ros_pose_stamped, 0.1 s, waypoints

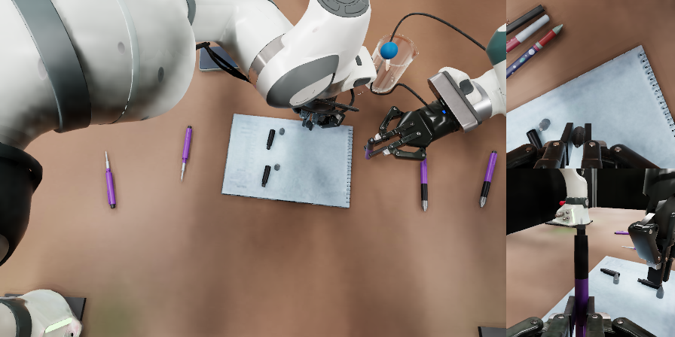R 396 -152 107, -41 86 -30, 90 43 0, 14. L 461 -18 92, 2 -5 -100, -49 -87 4, 14. Camera 111 90 748, 33 2 -94, 6 -100 0
right_pose: {position: {x: 0.3964, y: -0.1516, z: 0.1073}, orientation: {x: -0.432, y: -0.682, z: -0.315, w: 0.499}}
right_gripper: {position: 0.0136}
left_pose: {position: {x: 0.4611, y: -0.0185, z: 0.0920}, orientation: {x: 0.967, y: -0.255, z: 0.016, w: 0.023}}
left_gripper: {position: 0.0138}

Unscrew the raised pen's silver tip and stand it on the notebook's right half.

right_pose: {position: {x: 0.3961, y: -0.1514, z: 0.1072}, orientation: {x: -0.435, y: -0.682, z: -0.309, w: 0.500}}
right_gripper: {position: 0.0000}
left_pose: {position: {x: 0.4662, y: -0.0174, z: 0.0484}, orientation: {x: 0.945, y: -0.328, z: 0.000, w: 0.002}}
left_gripper: {position: 0.0003}
